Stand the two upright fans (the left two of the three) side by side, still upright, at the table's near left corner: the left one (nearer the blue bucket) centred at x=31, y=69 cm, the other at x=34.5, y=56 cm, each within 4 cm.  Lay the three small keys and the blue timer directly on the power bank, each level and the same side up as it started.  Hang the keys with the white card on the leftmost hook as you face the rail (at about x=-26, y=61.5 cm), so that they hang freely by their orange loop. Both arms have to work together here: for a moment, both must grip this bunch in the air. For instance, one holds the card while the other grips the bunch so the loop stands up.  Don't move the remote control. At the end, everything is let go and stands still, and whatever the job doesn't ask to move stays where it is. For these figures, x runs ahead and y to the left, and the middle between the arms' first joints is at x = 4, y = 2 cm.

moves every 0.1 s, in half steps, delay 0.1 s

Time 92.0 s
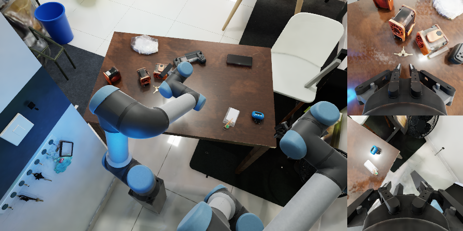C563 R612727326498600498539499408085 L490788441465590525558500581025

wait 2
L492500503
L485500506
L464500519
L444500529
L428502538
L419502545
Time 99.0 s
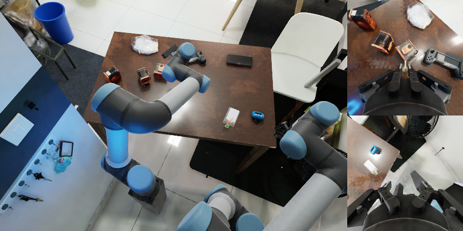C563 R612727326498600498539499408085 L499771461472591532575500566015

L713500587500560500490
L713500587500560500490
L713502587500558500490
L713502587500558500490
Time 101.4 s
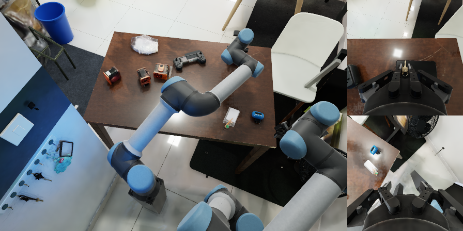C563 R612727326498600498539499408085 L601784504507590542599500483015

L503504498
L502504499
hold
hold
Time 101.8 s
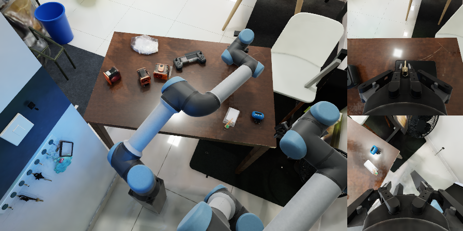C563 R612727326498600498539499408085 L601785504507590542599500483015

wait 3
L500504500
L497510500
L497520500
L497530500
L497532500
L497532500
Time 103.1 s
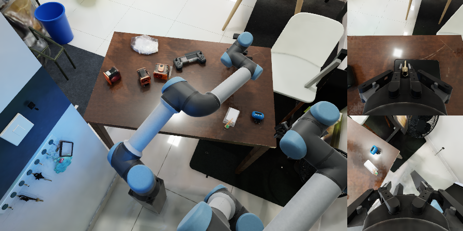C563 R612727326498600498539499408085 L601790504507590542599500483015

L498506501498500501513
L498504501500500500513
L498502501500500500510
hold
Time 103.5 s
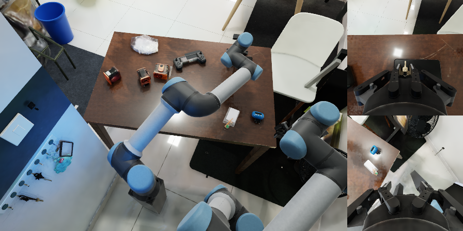C563 R612727326498600498539499408085 L601791504507591542599500483028

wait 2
L495490496
L491478494
L483442487
L477408479
L464376472
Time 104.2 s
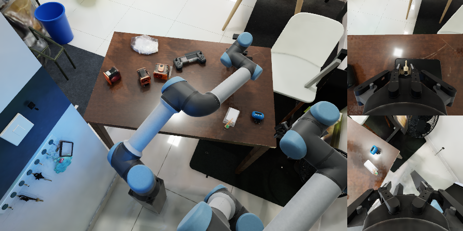C563 R612727326498600498539499408085 L600789503507591542599501483028

L452354465
L424360461498504501500
L399372460494506502500
L360406461489512505506
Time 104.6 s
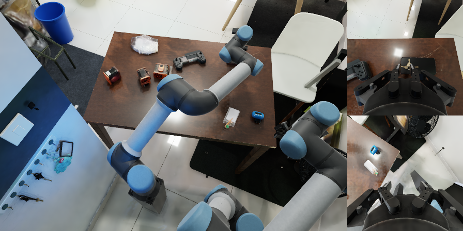C563 R612727326498600498539499408085 L595775499507591541599501483028

L328436462486516508506
L304462463483518507510
L288478462482520509510
L281486462482522509510
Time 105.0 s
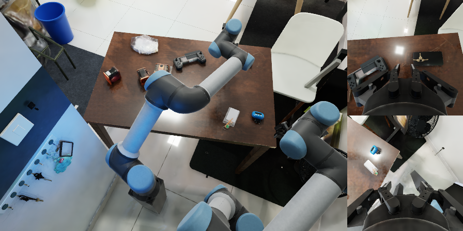C563 R612727326498600498539499408085 L576767495506593536597503477034

L277490463482522509508
L277492463482522509510
L277492463482522509509
L277494463482522509510
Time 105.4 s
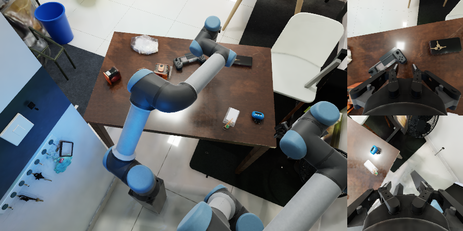C563 R612727326498600498539499408085 L549766491505596527595504468042

L274494462480522510509
L274494462481522511509
L274494462481522511508
R502508509502496499500 L274494462481522511509
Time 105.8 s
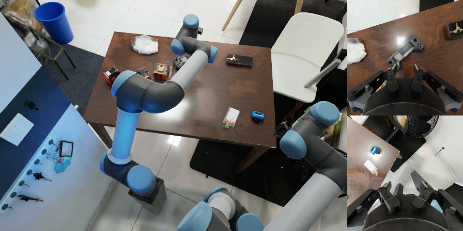C563 R612727326498600498539499408085 L522767487503598519591505459051

R501516519505492496500 L276494461482522509508
R506538545510482490500 L276496461482522509510
R509560570515472487500 L276496461482522509509
R512588605523460481500 L277496463480522510510
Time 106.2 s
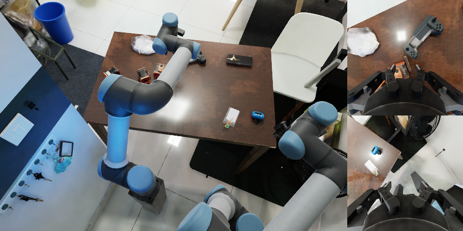C563 R612729328500600500542500409085 L495767483500599511587506450058

R517610631527448475500 L275494464480522510509
R517626651532440472500 L275494464480522510509
R518636663535436470500 L274494462480522510508
R517640669536434468500 L275492464483522510509
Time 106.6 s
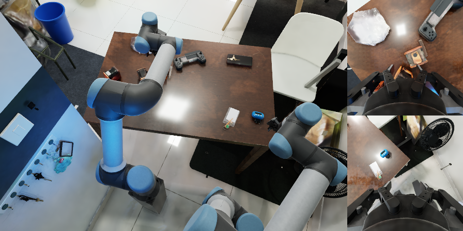C563 R614741343508599511559505419085 L468767479496600502581504442067

R515642670536432468500 L275492464483522510508
R514644671538432467500 L275492464483520510510
R514644671538432467500 L274494465481520511508
R512638662538432467500 L285498467481520511510
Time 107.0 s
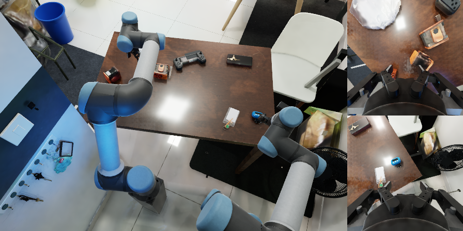C563 R617758364515594530580506440085 L441767475492600495576503435075

R512634655536432468500 L296502469480522510508
R511622631528448474500 L333518471484518509505
R510612612520462483500 L366532477489512505505
R508588578512478489500 L410536482492508503500
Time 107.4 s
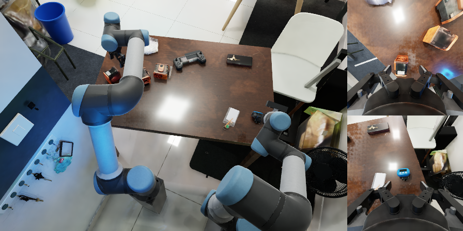C563 R619773383516586548593502464085 L417768471487599489570501429083

R506566555505488494500 L445534489
R503542535503494498500 L470524492
R503524520 L485516496
R501512512 L493508498
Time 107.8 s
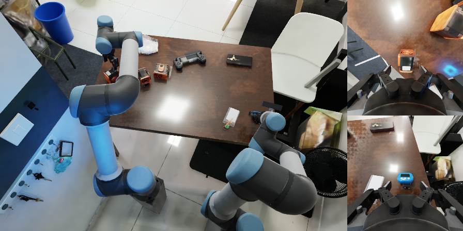C563 R620782390516584552595500470085 L408772469486598487568500427084

R500504507 L496504498
R501500504
hold
hold
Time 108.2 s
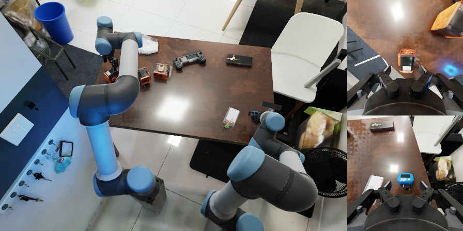C563 R620783391516584552596500471085 L407773469486598486568499427084

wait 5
R500508503 L502506499
R500514507 L500514497503502500500
R502528516 L498532494503506500500
R505540524500502500500 L497548490503510500500
R507550530 L495556489500508500500
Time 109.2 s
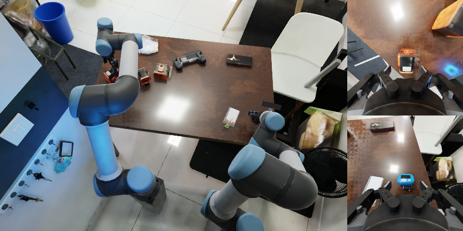C563 R620785392515584552596500471085 L407775469486598487567500426084

R509554533 L492562489500506500500
R511554532 L490560490
R510552530 L491560492
R511542525 L492550493
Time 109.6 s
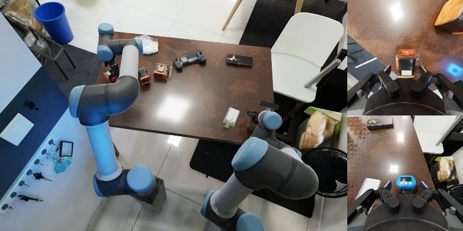C563 R621791396516584552596501470085 L406782467485598487565500424084

R507534520 L494540495
R507522512499502498460 L496528495500500500460
R503514508499502498460 L498518497500500500460
R502508503499502498460 L499512498500500500460
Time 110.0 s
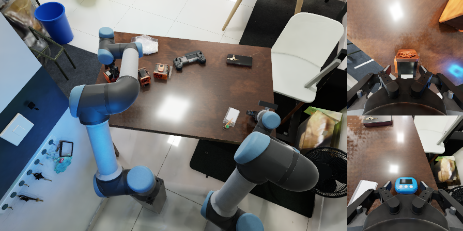C563 R622795399516584552595500470085 L406787467485598487565500424084

R501504502 L499506498
R502502499500500500460 L500504500500500500460
R502502499500500500460 L500504500500500500460
R502502499500500500460 L500504500500500500460
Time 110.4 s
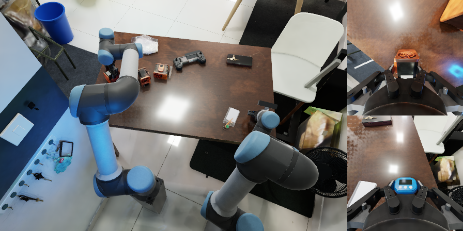C563 R622796399517584552595500470064 L406788466485598488565500424061

R502502499500500500460 L500504500500500500460
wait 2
R500492500 L499492498
R501480502 L499482498
R500450507 L499456496
R501418514 L498430491
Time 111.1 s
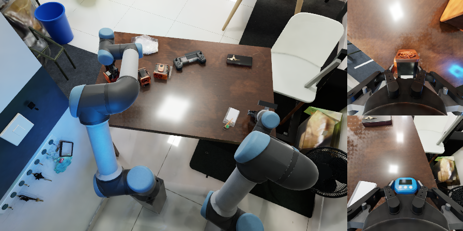C563 R622795399517584552595500470064 L406787466485598487565500424061

R501402542 L489426444
R500396567 L479432397
R498416613500496500490 L470450358503480500490
R498438650 L466466332501458502490
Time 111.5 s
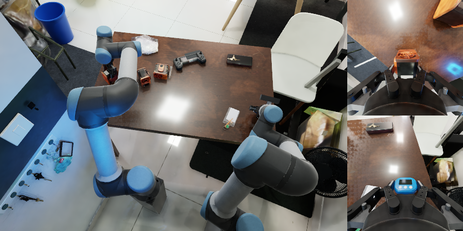C563 R622786403516584552595500470064 L404781461485598487565500424061

R499460682500492500490 L463478314503438500490
R498478700500492500490 L462486302503424500490
R498488710500492500490 L461488295503416500490
R497494716502492499490 L461490291502412499490
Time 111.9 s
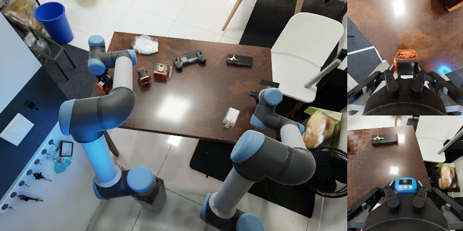C563 R623780424515584552596500472064 L400778439488598484580500440061

R496496718502492499490 L464500306502416499490
R496498718502492499490 L467508323500422500490
R496500721500492500490 L477528371501442502490
R495500720500492500490 L486546413501462502490
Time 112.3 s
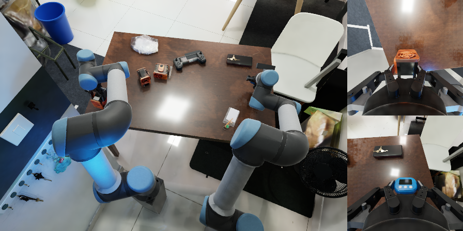C563 R623780450514584553597500476064 L395779415494598481596500471061

R496502714500492500490 L492548452503478500490
R497502708500492500490 L497546475503490500490
R496510691500494500490 L497534490
R496516674 L499526496
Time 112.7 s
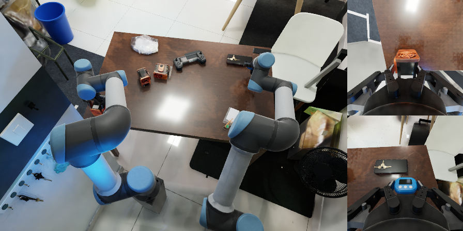C563 R623780476512584553598500479064 L394784407496598481599501483061

R496520644 L500516500500498500521
R496524617 L501508502500498500521
R495520585 L501502502500498500521
R497516560 L501500502500500500521
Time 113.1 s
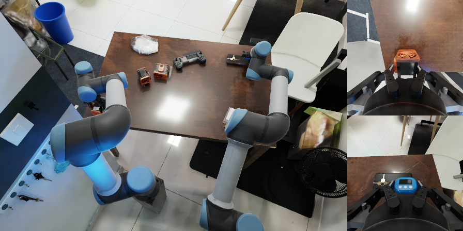C563 R623782495511584554598500480064 L394787407496598481599501484062

R497510537 L501498502500500500519
R498506521
R498504511
R498502504
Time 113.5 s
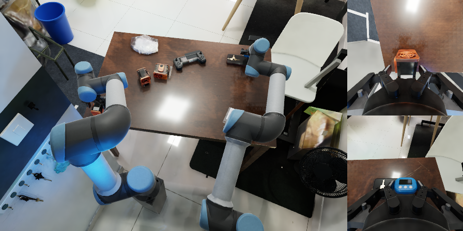C563 R623784501511584554598500480064 L394787407496598481599501484082

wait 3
R498504501
R498510501
R500520500
R500530500
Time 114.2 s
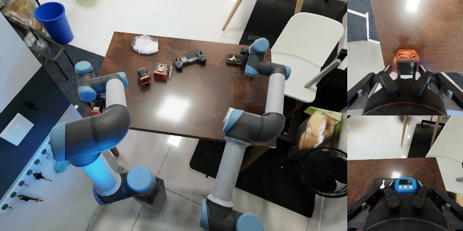C563 R622785501511584553598500480064 L394787407496598481599501484082

R500532500
R500534500
R500528500
R500524500
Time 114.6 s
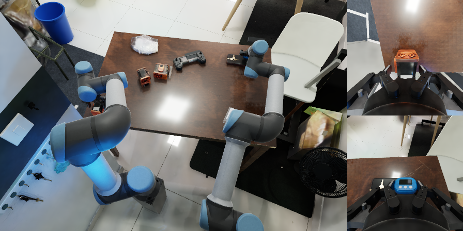C563 R622788501511584554598500480064 L394787407496598481599501484082

R500516500500500500518
R500510500500500500518
R499506498500500500518
R500504497500500500518
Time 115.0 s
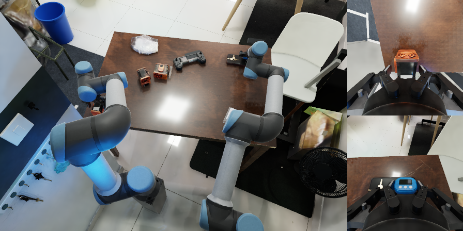C563 R622789501511584554598500480066 L394787407496598481599501484082

R500504497500500500515
hold
hold
R501494502
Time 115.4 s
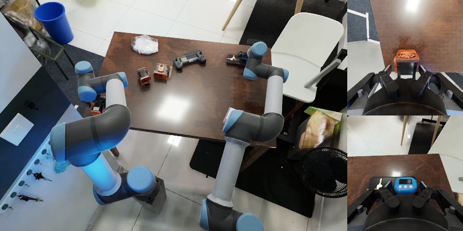C563 R622791501511584553598500480082 L394787407496598481599501484082

R501492502
R501490502
R501492502
R501492502
R501494502
R500494500
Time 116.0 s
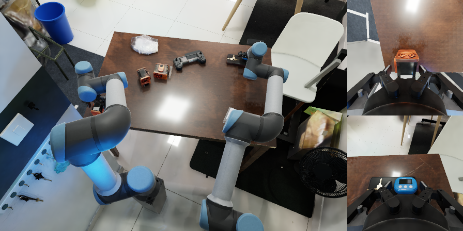C563 R622791501511584553598500480082 L394787407496598481599501484082

hold
hold
hold
hold
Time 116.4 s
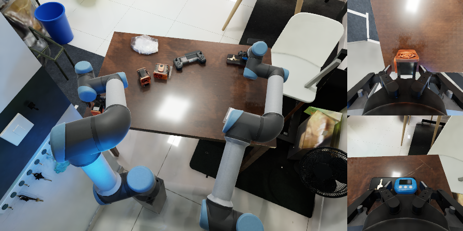C563 R622790501511584554598500480082 L394787407496598481599501484082

R500504500
R500506500
R500504500
R500504500
R500504500
R500504500
R500504500
R500504500
R500504500
R500494493 L501490502
R498484487 L501478504
R495454469 L502448509
R492422452 L502420516
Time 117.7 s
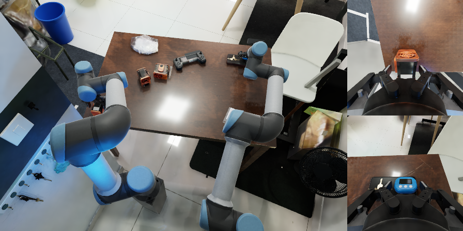C563 R622790500511584553598500480082 L394786407496598481599501484082

R486400433 L509396526
R481388417 L516382533
R465406382495508504492 L553400558504490499500
R449430349488514507492 L588420582507480500500
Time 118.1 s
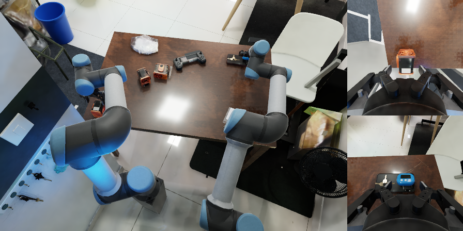C563 R620780493511584553598500480082 L395775409496598481599501484082

R435456320483522510486 L624448605513472501500
R423478301478526511486 L649468622513466501500
R415490289477528512485 L665482630516464501495
R412498285477530512487 L671490635516462501495
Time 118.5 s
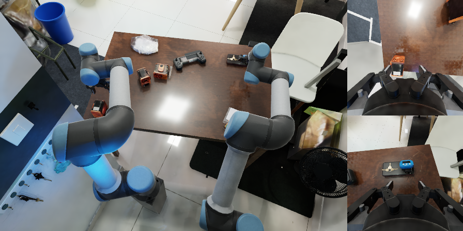C563 R614775474512588546596502473072 L407768421498599485600501494082

R409502281477530512485 L675494637516462501494
R409504281477530512486 L678496638516462501490
R410506279475530513486 L678498638514462499495
R410506279474530512486 L679498639514462499500
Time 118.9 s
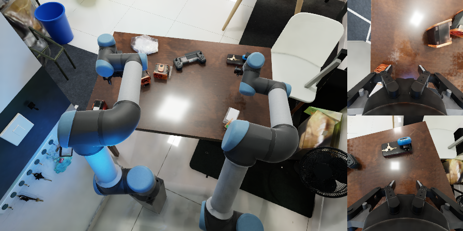C563 R603775448512593535592503461058 L428767437499600491599502510076

R410506279474530512485 L669502632514462499500
R410506279474530512486 L658506625516462501500
R410508279474530512485 L628522600511470502500
R410508279475530513486 L600536578508480501500
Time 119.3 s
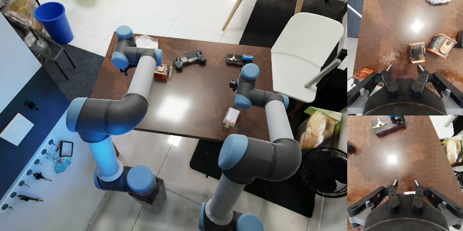C563 R592777422510597523586503449045 L448767453500600497597501526073

R412510289475530513485 L565540552504488499500
R417512298475530513486 L540540530503494500500
R431526335480524510491 L520530517
R444540370485518506492 L512520509
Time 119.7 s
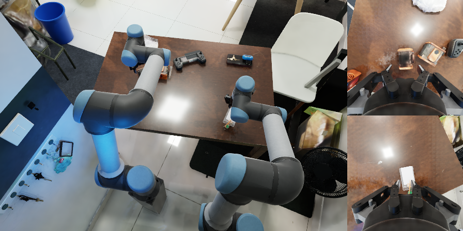C563 R582778397507599512579502438031 L457771460500600500595500533073

R463542413492510503500 L506514505
R477540448497506502500 L504510502
R486526471 L501508502
R492516486 L500506500
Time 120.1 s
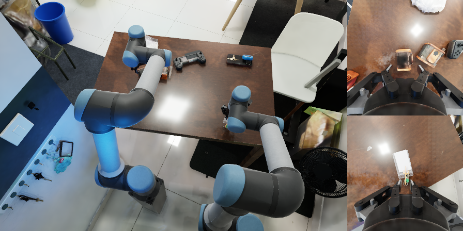C563 R577783384506600506575500434026 L458772461500600501594500533073

R495506494 L500504500
R496502495
R498500497
hold
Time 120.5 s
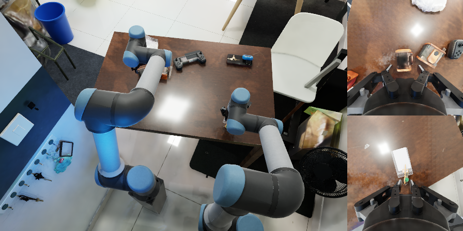C563 R577785383505600506575500434026 L458773461500600500594500533073

hold
hold
hold
hold
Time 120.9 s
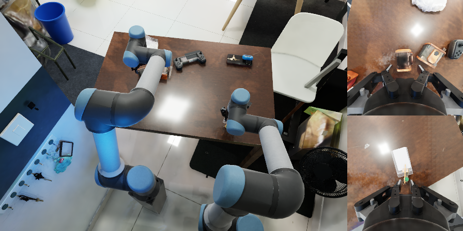C563 R576785383505600507575500433026 L458773461500600500594500533073

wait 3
R500506503499502498500 L500506503
R498512504499506498500 L496512505500496500500
R498528504499508498500 L494530509500494500500
R498544507500508500500 L494548512500490500500
R499552506500508500500 L493562510500492500500
R500556503 L494570509500494500500
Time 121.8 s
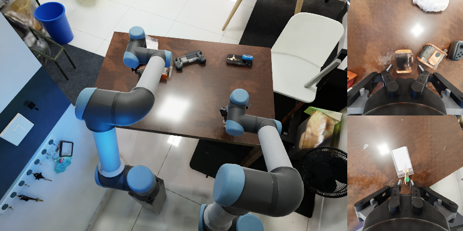C563 R576787383506600507573500432026 L458775461500600500594500535073

R500550500 L496570505
R500540500 L497568502
R500530500 L498556501
R500520500 L497544500
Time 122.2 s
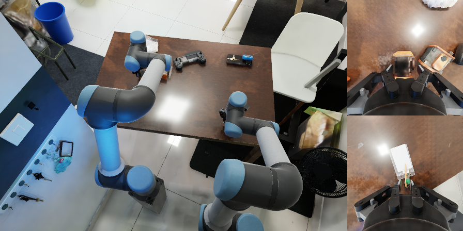C563 R576792384506600507572501430026 L458783462500600500593500536073

R502514499497500500474 L497532500500498500460
R500510497497500500474 L497522500500498500460
R500508497497500500474 L497514500500498500460
R502506499 L498508501
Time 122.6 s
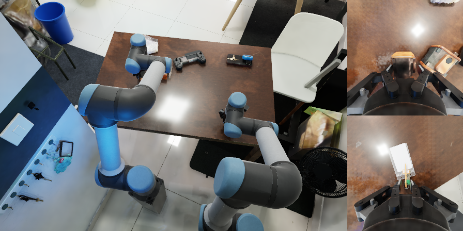C563 R576794384506600507571500430020 L458787462500600500593500537068

R502504499500500500487 L498506501499500498460
L497504500499500498460
L497504500499500498460
L497504500
